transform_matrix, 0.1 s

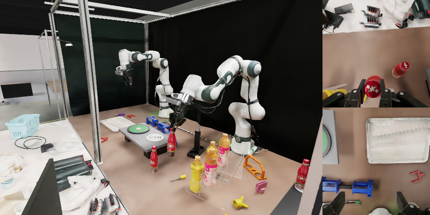R 502 -445 448, -15 -4 -99, 4 -100 3, 87. L 645 439 327, 48 -1 -88, -4 -100 -1, 28. Camera 1284 1222 755, -56 -78 -28, -82 58 0
right matrix: 0.987 0.044 -0.152 0.502 0.039 -0.998 -0.039 -0.445 -0.153 0.032 -0.988 0.448; gripper: 0.087
left matrix: 0.878 -0.039 0.478 0.645 -0.039 -0.999 -0.011 0.439 0.478 -0.008 -0.878 0.327; gripper: 0.028

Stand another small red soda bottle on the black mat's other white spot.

left matrix: 0.863 -0.022 0.505 0.667 -0.024 -1.000 -0.004 0.492 0.505 -0.009 -0.863 0.360; gripper: 0.000
